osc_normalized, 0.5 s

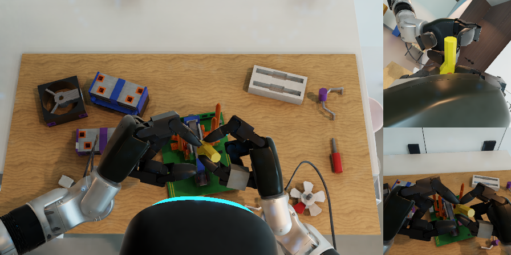R 250 8 180, 3 98 18, 79 -13 60, 18, tips -30 72 134, -28 97 126, -56 40 57. L 223 23 219, 0 -98 -17, 74 -12 66, 29, tips 2 64 132, 5 101 134, 43 42 57. Camera 0 0 859, 38 4 -92, 9 -100 -1

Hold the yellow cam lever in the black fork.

[0.000, 0.000, 0.000, 0.000, 0.000, 0.000, 1.00, 0.000, 0.000, 0.000, 0.000, 0.000, 0.000, 0.000, 0.000, 0.000, -0.002, 0.073, 0.013, 0.000, 0.000, 0.000, 0.26, 0.000, 0.000, 0.000, 0.000, 0.000, 0.000, 0.000, 0.000, 0.000]
